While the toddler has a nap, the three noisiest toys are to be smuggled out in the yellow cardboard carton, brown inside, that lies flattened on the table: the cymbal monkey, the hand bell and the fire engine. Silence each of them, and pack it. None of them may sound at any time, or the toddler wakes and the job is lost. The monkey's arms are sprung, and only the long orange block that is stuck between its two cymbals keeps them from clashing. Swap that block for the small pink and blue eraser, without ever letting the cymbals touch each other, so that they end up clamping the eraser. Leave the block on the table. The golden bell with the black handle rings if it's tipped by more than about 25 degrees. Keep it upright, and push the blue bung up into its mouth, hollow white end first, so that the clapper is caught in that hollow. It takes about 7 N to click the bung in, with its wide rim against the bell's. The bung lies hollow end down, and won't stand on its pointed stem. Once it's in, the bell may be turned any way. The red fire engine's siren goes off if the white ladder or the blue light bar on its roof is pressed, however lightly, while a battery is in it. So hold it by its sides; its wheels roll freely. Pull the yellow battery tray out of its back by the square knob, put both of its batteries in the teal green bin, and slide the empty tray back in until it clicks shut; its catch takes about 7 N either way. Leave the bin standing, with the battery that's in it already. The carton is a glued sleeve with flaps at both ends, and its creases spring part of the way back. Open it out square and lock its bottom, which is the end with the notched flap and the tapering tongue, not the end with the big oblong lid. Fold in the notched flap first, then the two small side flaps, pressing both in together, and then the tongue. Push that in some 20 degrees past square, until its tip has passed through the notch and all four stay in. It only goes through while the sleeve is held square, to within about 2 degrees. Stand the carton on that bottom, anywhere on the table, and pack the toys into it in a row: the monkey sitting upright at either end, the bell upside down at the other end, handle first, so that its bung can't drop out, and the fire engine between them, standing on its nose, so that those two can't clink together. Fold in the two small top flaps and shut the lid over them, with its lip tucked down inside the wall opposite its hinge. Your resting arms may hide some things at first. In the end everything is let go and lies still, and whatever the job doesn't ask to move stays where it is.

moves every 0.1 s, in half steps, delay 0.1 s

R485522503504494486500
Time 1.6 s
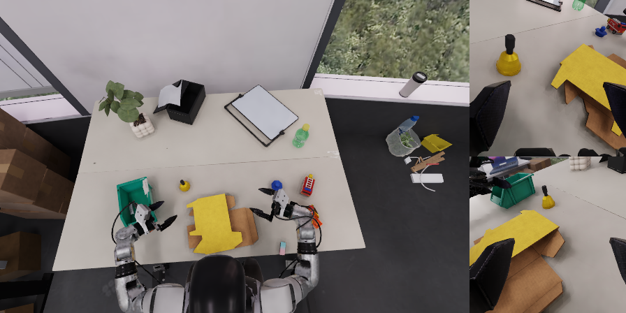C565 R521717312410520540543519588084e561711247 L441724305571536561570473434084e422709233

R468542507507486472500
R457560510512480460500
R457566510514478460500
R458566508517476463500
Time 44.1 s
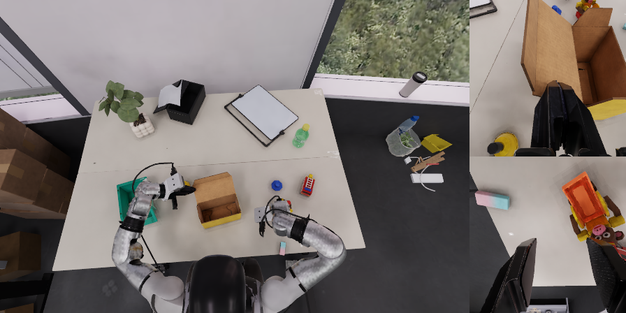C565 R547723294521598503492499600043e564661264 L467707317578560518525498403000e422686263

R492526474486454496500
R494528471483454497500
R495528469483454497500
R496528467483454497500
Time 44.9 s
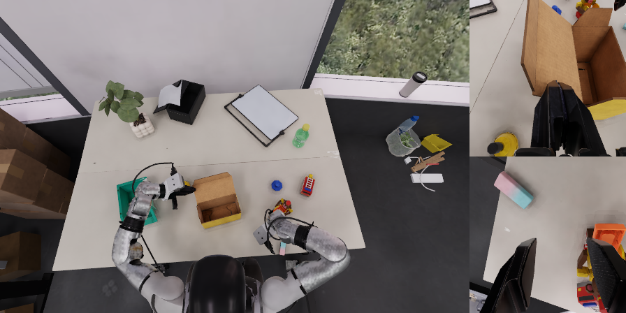C565 R545731285521598498445513582043e567663261 L467707317578560518525498403000e422686263

R501522463482454503500
R503520460484454507500
R504520461485456510500
R506518457487456511500
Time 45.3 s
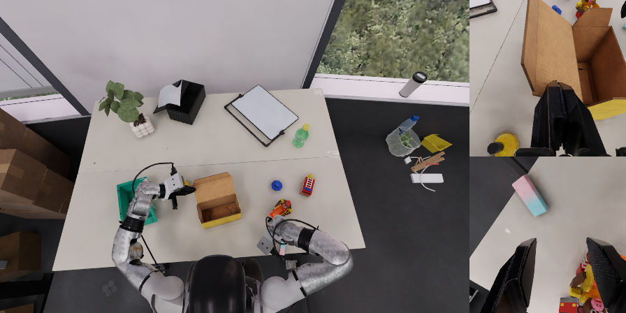C565 R545734280518598495425517564043e569663258 L467707317578560518525498403000e422686263

R506518455487454514500
R507514456491458516500
R507512456493462517500
R503510463495468513500
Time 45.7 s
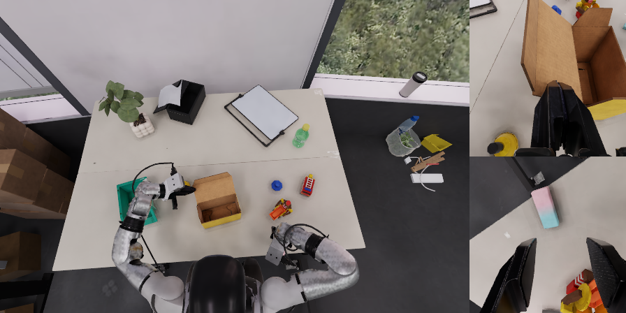C565 R546735274511599495411512544043e571663252 L467707317578560518525498403000e422686263

R504510465494474510500
R504508470495480509500
R506508471497484510500
R503508471497484510500
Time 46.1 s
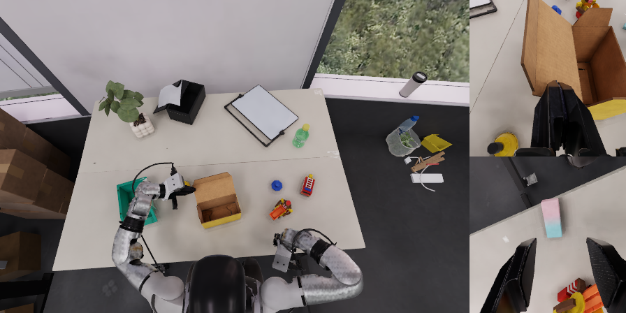C565 R547736270505600496405506531043e573663246 L467707317578560518525498403000e422686263

R503508471495484509500
R502506476494486506500
R502506480495492504500
R500506484495496501500
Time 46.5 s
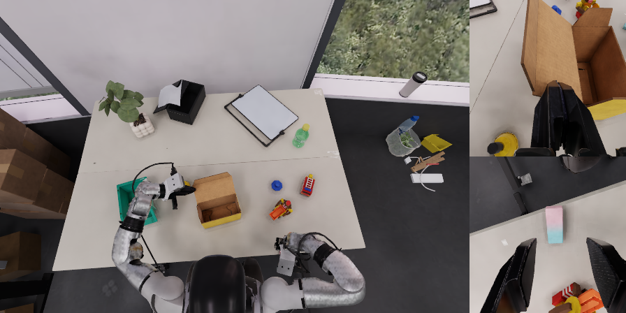C565 R548736268500600497403501523043e573663243 L467707317578560518525498403000e422686263

R499506486
R499506486
R499506486
R499504490
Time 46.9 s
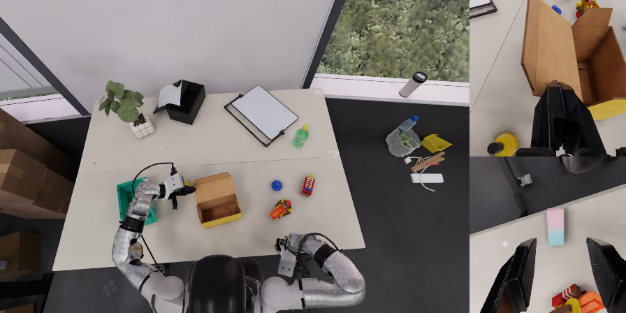C565 R548736267500600497403501523043e573663243 L467707317578560518525498403000e422686263

R499502495
hold
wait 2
R501518498500498500500
R504532498500496500500
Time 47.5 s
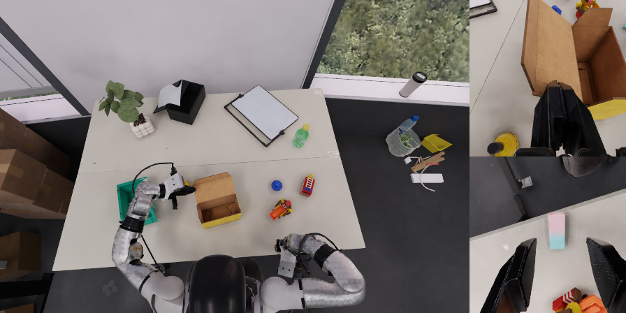C565 R548737267500600495403501523043e573663243 L467707317578560518525498403000e422686263

R504534500
R505528503503496499500
R505524503
R503522502
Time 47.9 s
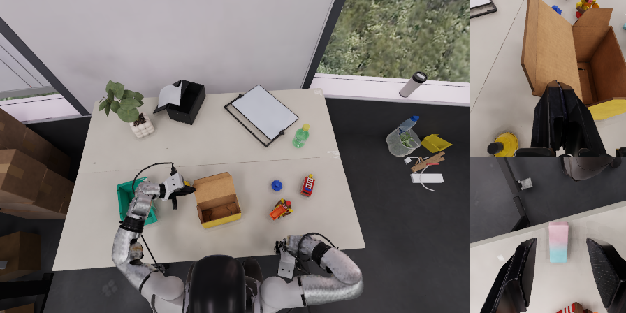C565 R549743266500600494402502520043e573664246 L467707317578560518525498403000e422686263

R503518502503498499500
R502518504
R503516502
R501514503
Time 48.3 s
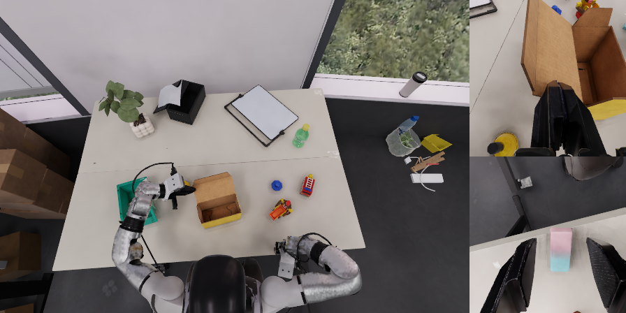C565 R549746266501600495402502519043e573665248 L467707317578560518525498403000e422686263

R502510501
R501506503500498500460
R502504501500500500460
R502502501500500500471
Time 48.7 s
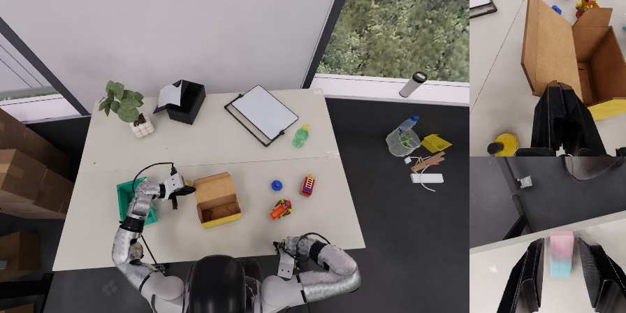C565 R549748266501600495402502519024e573666250 L467707317578560518525498403000e422686263

R502500501500500500482
R502500501500500500482
R500500500500500500482
hold
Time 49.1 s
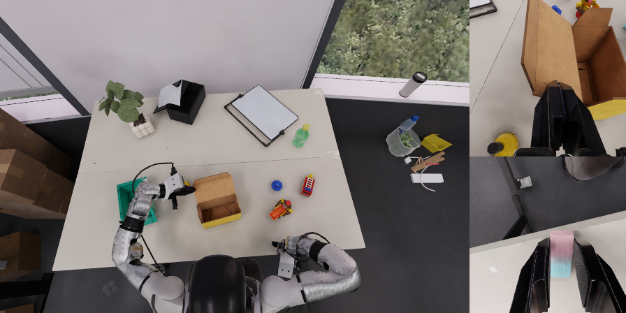C565 R549748266501600495402501518019e573666250 L467707317578560518525498403000e422686263

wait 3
R496476502500502500490
R493450505497504501490
R468452519486514504490
R446472529476520505490
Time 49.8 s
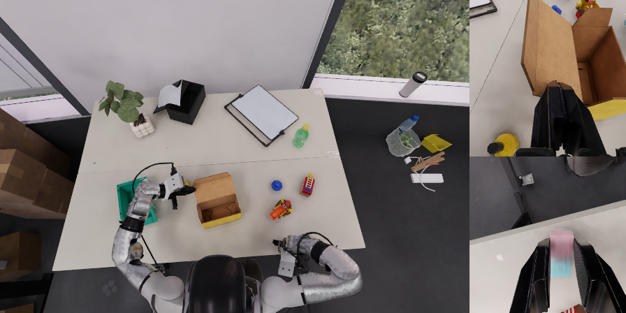C565 R549743267502600495402503520019e572665250 L467707317578560518525498403000e422686263

R435490541474532505490
R431492550477542507490
R432492553480546511490
R432490553481546517490
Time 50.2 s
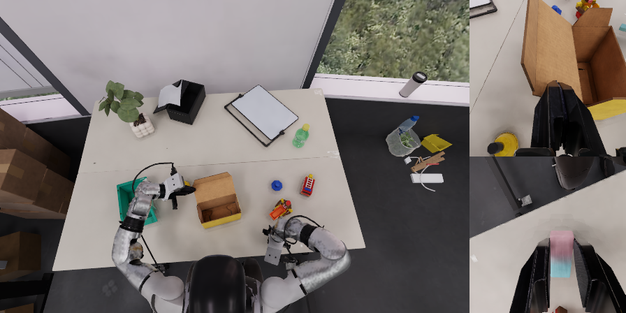C565 R538742273498598479406505534019e568666261 L467707317578560518525498403000e422686263

R439488548485546521490
R442486547488544525490
R450484542488542528490
R448482541489538531490
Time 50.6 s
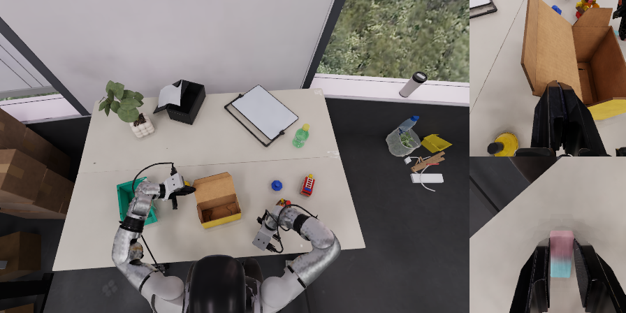C565 R529742279482594471418502557019e564669268 L467707317578560518525498403000e422686263

R454480538491538534490
R457478538492536537490
R463478536494536538490
R466476538494534538490
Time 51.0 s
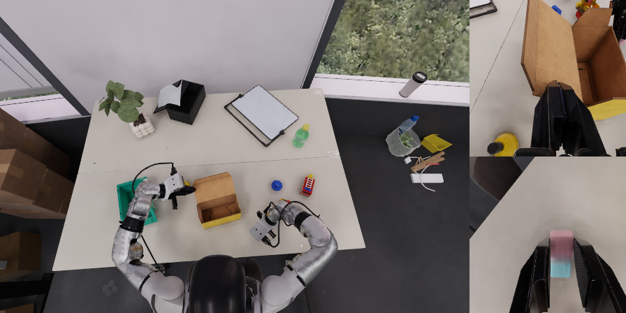C565 R523741283461587469432496573019e564673268 L467707317578560518525498403000e422686263

R471474534496534539490
R476474533497534540490
R479472532499534541490
R484472532500534539490
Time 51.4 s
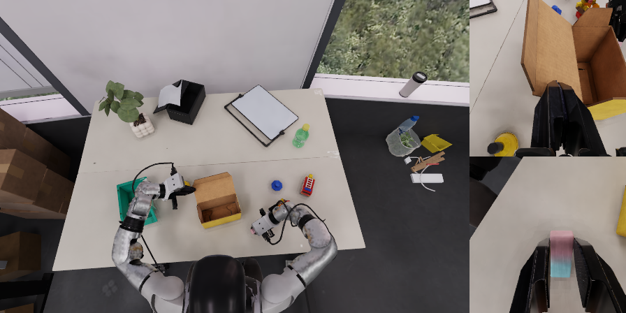C565 R520741285439575473450490586019e565677267 L467707317578560518525498403000e422686263

R490468533502534540490
R493466531503534539490
R499466530504534537490 L511488474500494500500
R502466529505534535490 L521478448500490500500
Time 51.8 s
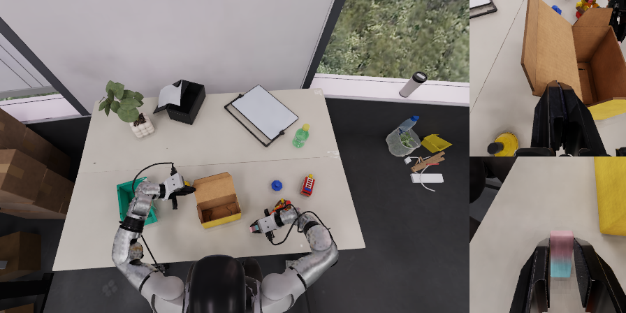C565 R519739287421560484470486594019e567682264 L467706317578560519525498403000e422686263

R503470527505526526490 L523476444498492499500
R507468527506528525490 L533474443499494497500
R510468527505530526490 L537476441499492497500
R510474522505526524490e512512475 L529482447498494499500
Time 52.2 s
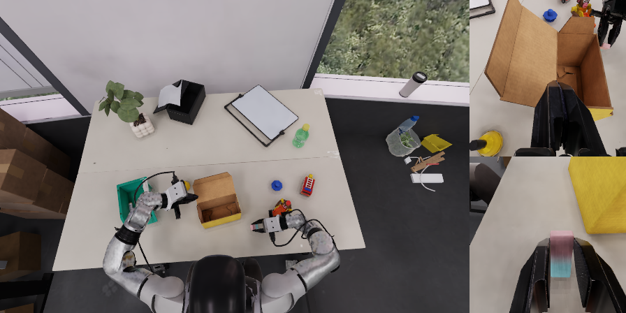C565 R519737288412547496487484598019e569685261 L471703308576560524531498405000e418684257

R510470522508526521490e511510477 L545490455499500497540
R515470522508528518490 L558504460497502498540
R516468523507528520490 L566512455494504499540
R516470521506528522490 L565516459494504499525
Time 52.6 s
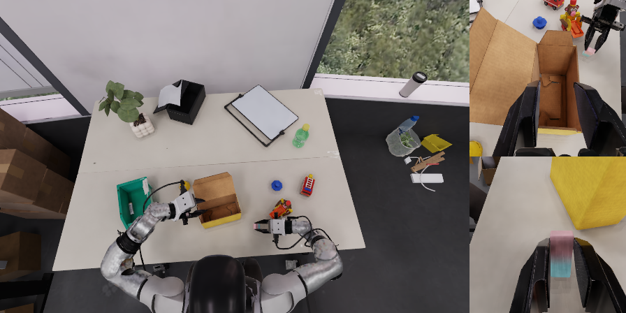C565 R522735289408538510504484599018e571687256 L479701300577559524531498405036e418685256

R520470521507530520490 L568520459494504499512
R523470520506530517490 L573524459493506500500
R517474519506522513490 L545520471495504501500
R519474518506522513490 L544524472495502501500
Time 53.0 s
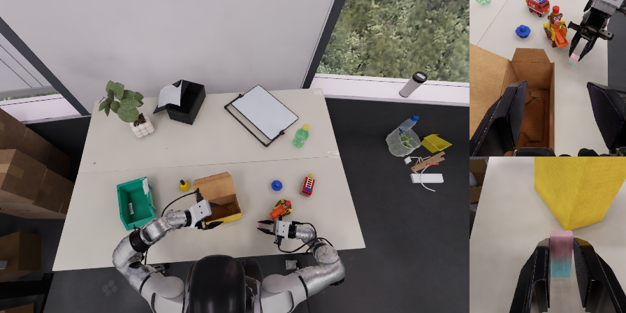C565 R524733290407529524521486597018e572688253 L492703294579558521528497404054e422690262

R525476517506526513490 L553528473
R529474517505530515490 L572530461496504500500
R522476518506522510490 L547524472e530516524
R522476518506522510490 L543530479498498503500
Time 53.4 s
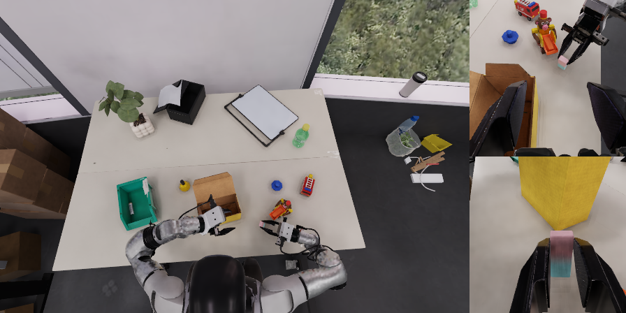C565 R527731291409523536534488593018e573688250 L502706290579558520527497404054e429694267

R529476517506526510490 L553536480499494502500
R537476517505530512490 L572540472500494500500
R528478516507522509490 L545530482
R529476517507522509490 L542536492501490503500
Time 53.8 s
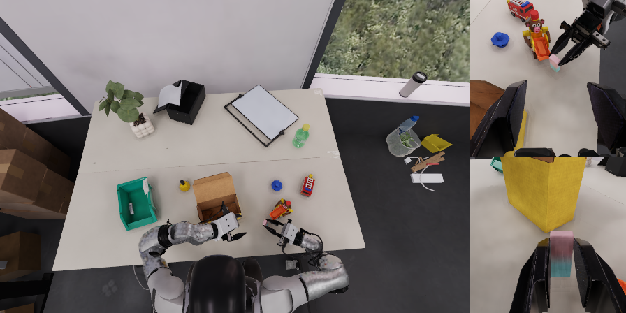C565 R531729292414518547546491588018e574688248 L512711286579558523529498404054e437699271

R536474518506526510490 L547548502502482504500
R543474518505532512490 L564556501503478502500
R532478516505524507490 L537546503501482505500
R532478516505522507490 L533546510502482504500
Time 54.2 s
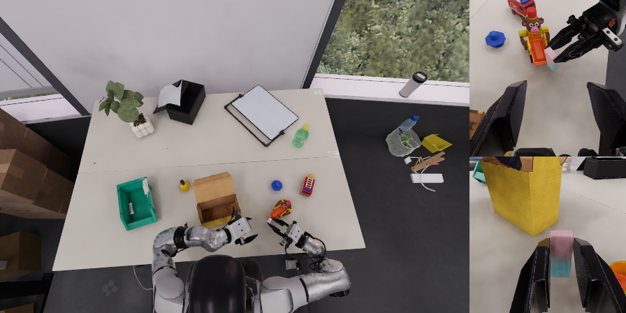C565 R536727293420513559558494581018e574688246 L521717286576558530537500407054e446705272

R538476515505526507490e507494476 L539554516502478504500
R544476516504528509490e506492474 L551560516501476503500
R535476516504522505490 L535546511502482504500
R526472520506518506490 L524538514501488503500
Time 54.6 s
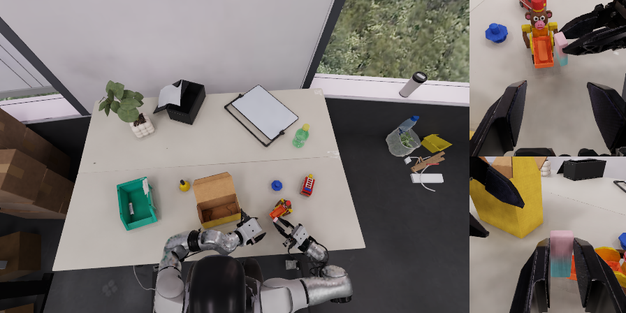C565 R541726294428509569569497572018e575687242 L528725289570559540549501413054e454710270

R526480511504516505490 L520534514500492500500
R529482510504516505490 L522532513497494498500
R526482511505514503490 L520528509497496498500
R523484509503512502490 L518522506497496498500
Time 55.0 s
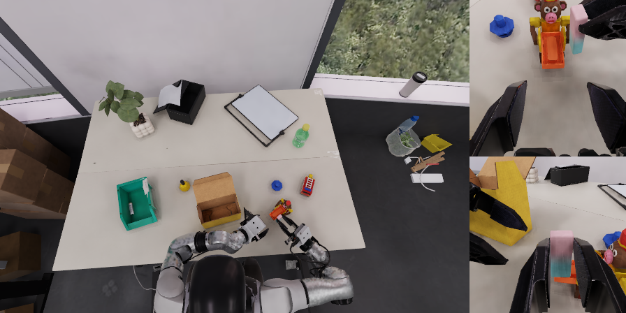C565 R544724296434507575575500566018e575687241 L531731293567560545555502416054e457712269

R519486507504510500490 L515518502
R519488507504510500490 L515516497498498499500
R517486507504510500490 L514514496
R517486507503510502490e503496483 L514514496499500497500
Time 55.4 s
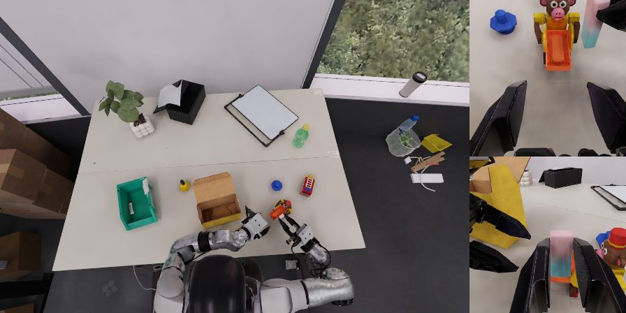C565 R546723296437506578578501563018e575687241 L532734295565560547558501418054e459712268

R516488505503508502490e503498483 L513514498498500496500
R512486507504504500490 L513508494
R502484508507500500490 L510504492
R503490506 L509502489
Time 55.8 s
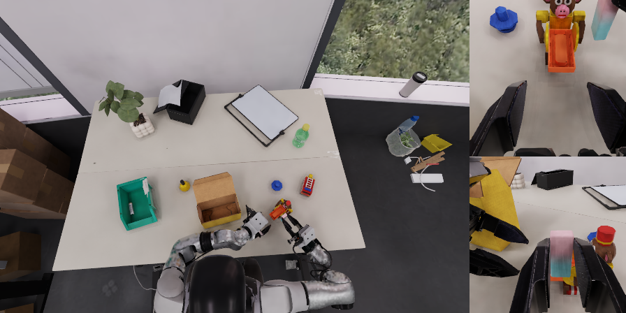C565 R548722297441505581581502559019e576687239 L533736296565560548559500419054e460712268

R504490505 L510500487
R504492505 L507500488
R504492505 L508500486
R503494502 L506500490
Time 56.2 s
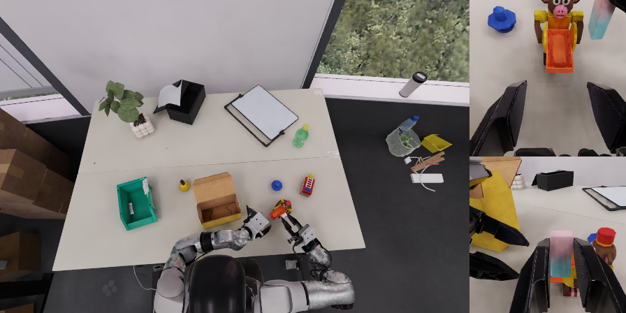C565 R548722297441504581581502559019e575687239 L534736296565560547559500419054e460712268

R502494501 L503500495
R502496501 L502498497
hold
hold
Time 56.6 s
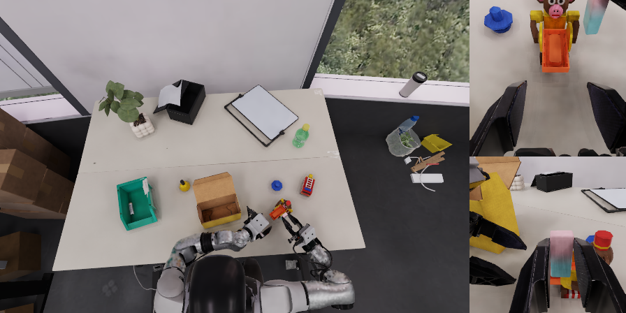C565 R549721297441504581581501559019e575686239 L534736295566559546558499419054e461713268

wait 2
R492502521 L513510510
R484506539 L522518518
R483510541498502499490 L525520521
R490518524 L520518526
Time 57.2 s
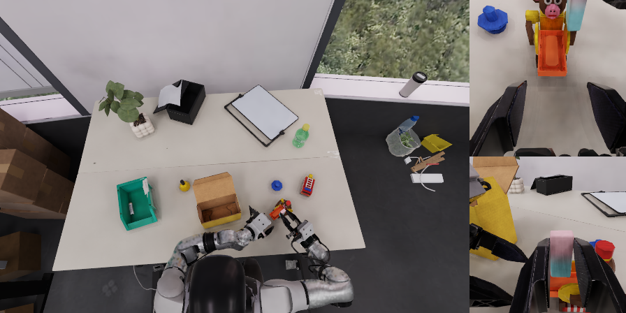C565 R547721302441502581581501559019e575687240 L537738296566559546558498418054e463712268

R496520511 L520516521
R498520508 L517516522
R498514508 L515512518502502501500
R499510506 L510506515
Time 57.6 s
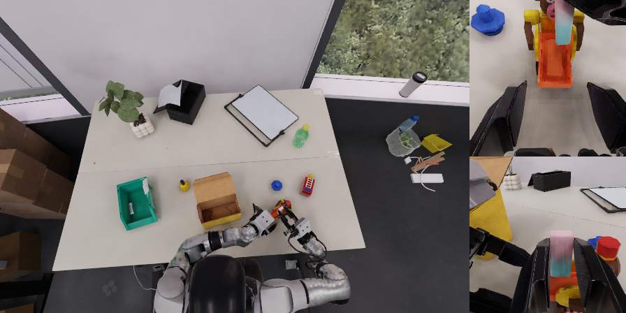C565 R546724304442504581581501558019e574690242 L540741299566560546558498418054e466712268

R500510504 L506504510
R500514504 L505502507
R501516505 L503500506
R504518505 L503500506
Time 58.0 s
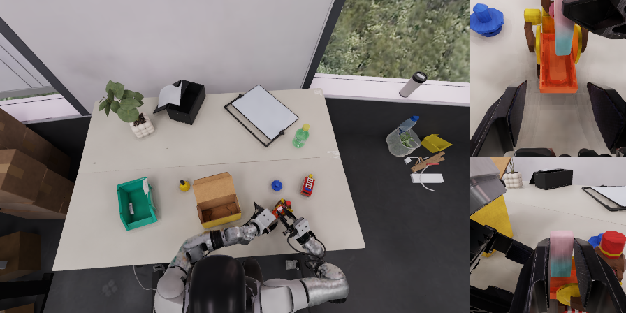C565 R545726304441504581581500559019e574692242 L541742300566560545557498418054e468711268

R504512505 L504498505
R505506503 L502498504502500501460
R503502502 L502496504502500501460
L502496504502500501460
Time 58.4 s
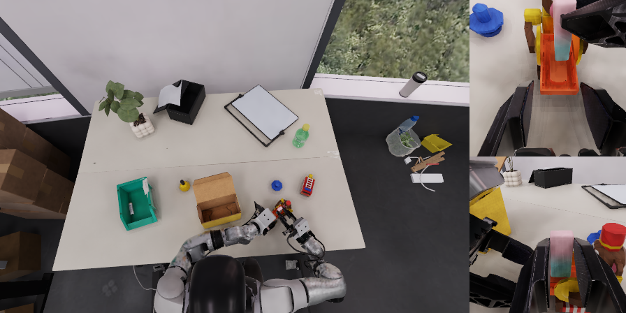C565 R546728304441504581581500559019e573694242 L542742300566560545557499418036e468711268

L501498503502500501471
L502498501502500501471
L502498501500500500471
hold
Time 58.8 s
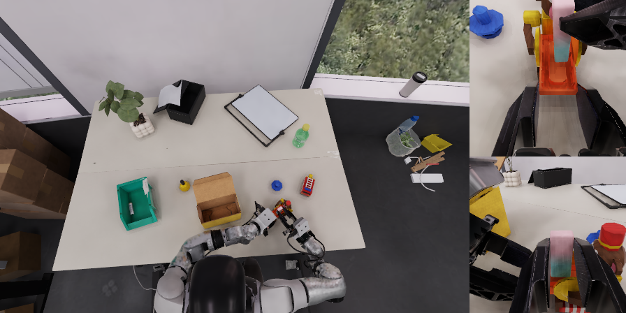C565 R546728305441504581581500559019e573694242 L542742301566560545557499418030e468711269

hold
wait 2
L488500493
L477500484
L467498476
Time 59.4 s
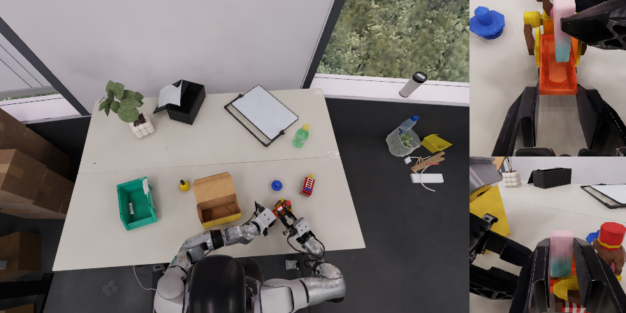C565 R546728305442504581581501558019e573694242 L541741301566560546557500418030e467711268

L468500472
L469500470
L469502470
R500506500 L471512471
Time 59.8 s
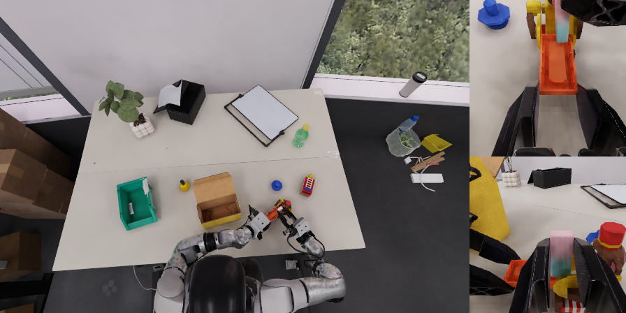C565 R546728305442504581581501558019e573694242 L535741297566559546557500418030e461713267

R500512500 L473520475
R500512500 L481518482
R503512499 L489516487
R503512499 L491518492
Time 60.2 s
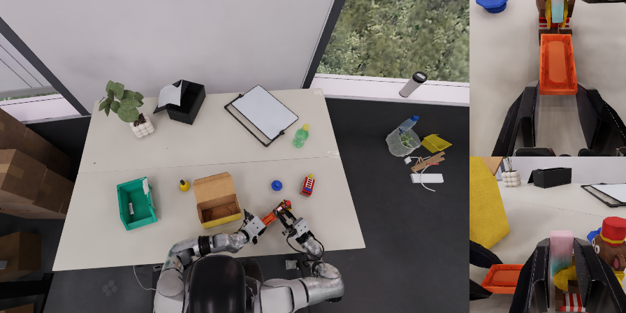C565 R546729305442503581581501558019e572696242 L531743293566560545557499418030e457715265

R503512499 L491522492
R502508501 L491518495
R500504500 L493520496
R501502498 L493522496
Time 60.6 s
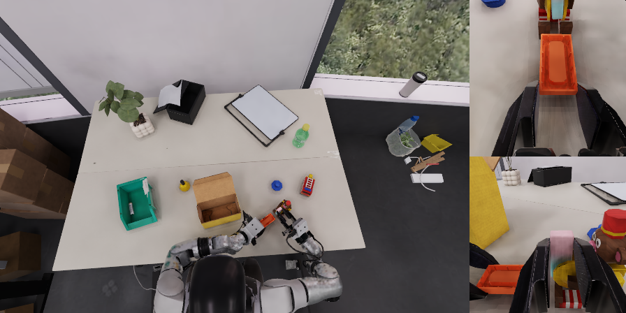C565 R546731305441503581581501559019e572697243 L531745293566559546557499418030e456715264

L493524496
L493522496
L493516496
L494512494
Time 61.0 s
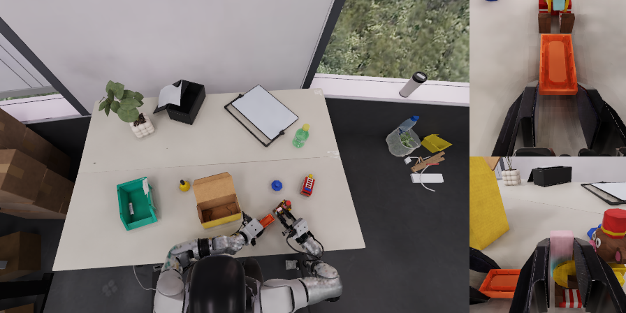C565 R546731305441503581581501559019e572697243 L530747293566559546557499418030e456716264

L496510495
L496510495
L495510497
L494510494
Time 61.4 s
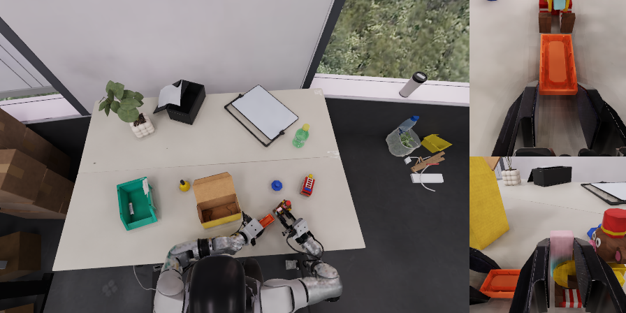C565 R546731305442503581581501559019e572697242 L530747293566559546557499418030e456716263

L494510494
L496508495
L495508497
L495508497
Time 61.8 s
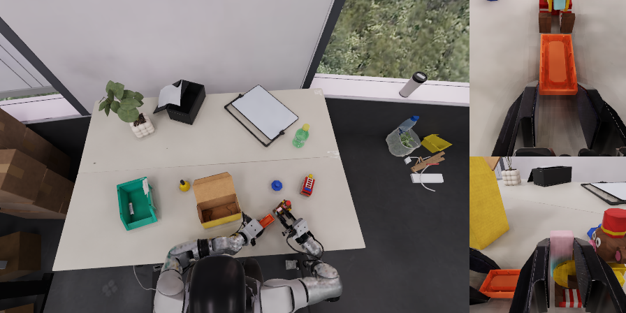C565 R546731305441503581581501559019e572697242 L530747293567558546558499418030e456716263

L498506496
L497506498
L497506498
L498504499
L498504499
L498504499
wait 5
R499500502500500500514 L498502499501500503515
R499500502500500500506 L498502499501500503515
L498502499499500502511
L504498498
L504498498
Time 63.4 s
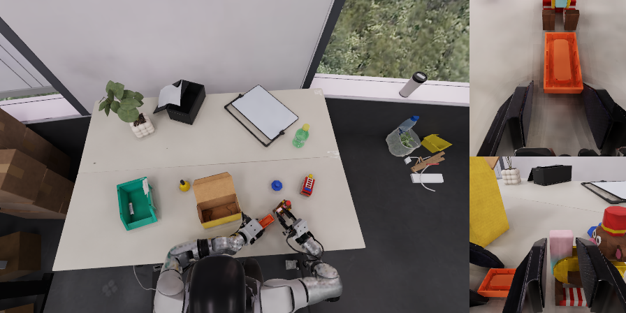C565 R546731305442504581581501558024e572697242 L529748293565559547558501419042e455716263

L505500496
L505500496
R507494492494500494500 L492472486499504497500
R512488484485500489500 L480446479500504496500
R509488477481498489500 L480428474502504492500
R499474486477496489500 L486418480509508477487
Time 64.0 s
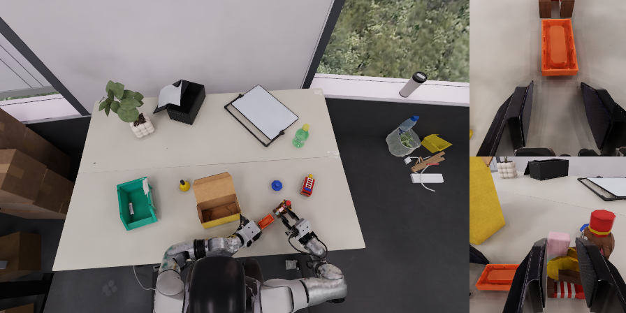C565 R549729304443511582582499557024e574691242 L525747290564563544556502417042e451716263

R496456495472494484500 L489418480512514463487
R498450511481482482515 L482426480516518456492
R496458519487470486515 L489422480521522452500
R504470533490462489509 L487422479526524452500
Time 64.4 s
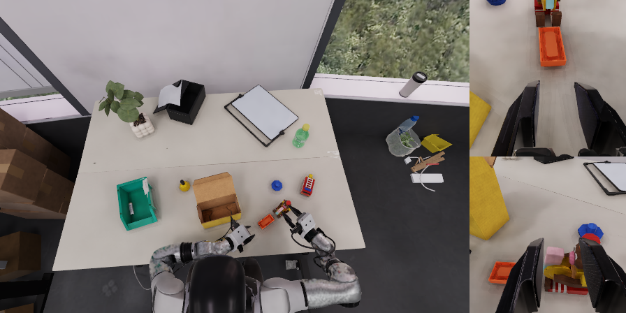C565 R549722304439526574577497564034e576677242 L519740285574554541550497413030e441714260

R519468543493462489500 L487420479527526453500
R519482546484466488500 L483420478532526454500
R520490544476472486500 L481416477533528455500
R518498536467482481500 L475420479539526460500
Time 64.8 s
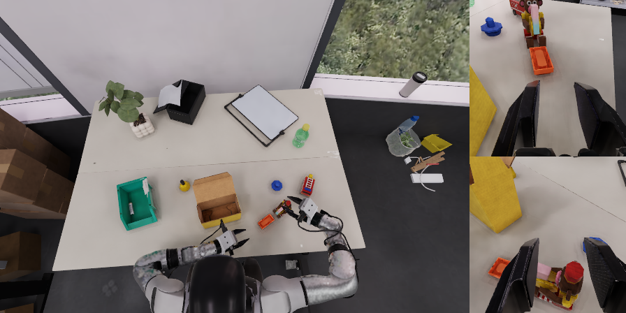C565 R549717311425535555558497581039e575676247 L514733281588533534537499407030e430710254

R517504526463490476500 L474420480543524462500
R515506518460498474500 L472422481545520466500
R511508513461502472500 L469424482549518468500
R511512504459506471500 L468428484550516474500
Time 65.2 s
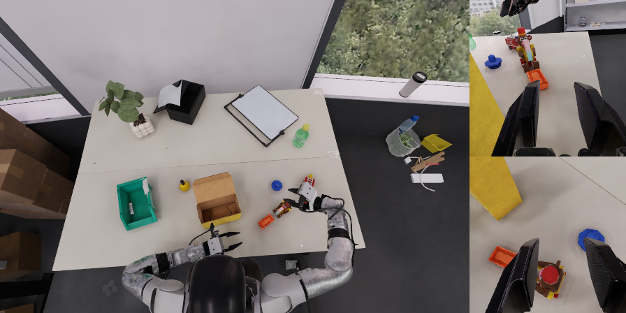C565 R551717316428556540552506585039e572675254 L508726278595514528526513404030e424706249

R510512499462510471500 L469430486551516476500
R509510496463512469500 L468436488552514479500
R505508491465514468500 L467440490552514482500e489490487
R506506490469516466500 L466442491553512485500
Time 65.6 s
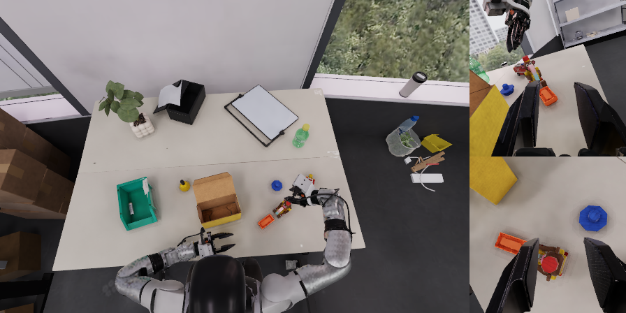C565 R552718316441575529558515580039e570671258 L501719276598500522520536409030e421703247

R505502487472516465500 L464444495553510489500
R505502484472516465500 L464446495553508492500
R504500481475518464500 L465448496553506492500
R504496481477518464500 L465452496552504494500
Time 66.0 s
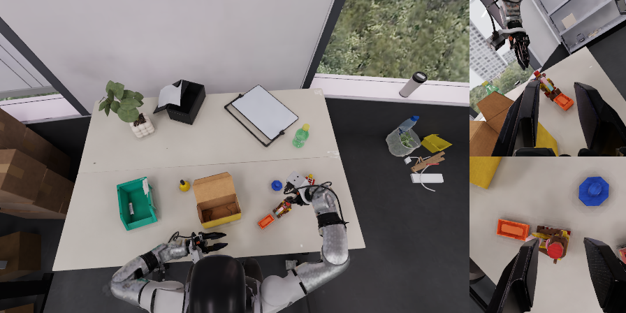C565 R554718314461590519568514572039e568667261 L495714275598494517517559421030e419700245

R505496480478518462500 L464452498551504495500
R505496480479518460500 L466454499551502500500
R506494478479520460500 L467454497550500501500
R504494486487512474500 L469454498551498504500
